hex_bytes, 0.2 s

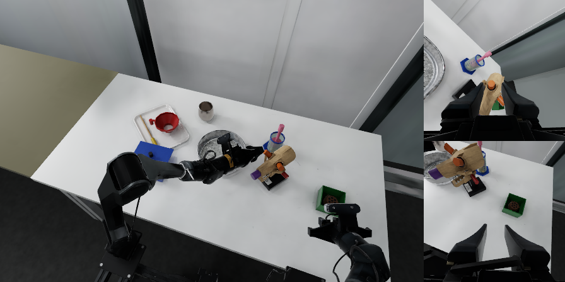R 349 760 238, 4 77 63, 100 -4 -2, 33. L 152 742 480, 79 32 52, 50 -83 -25, 36. Camera 928, 0 82 58, 100 1 0

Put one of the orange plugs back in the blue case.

8517A37AB86788A7F5A9E8077FE7FD8058067F1A34
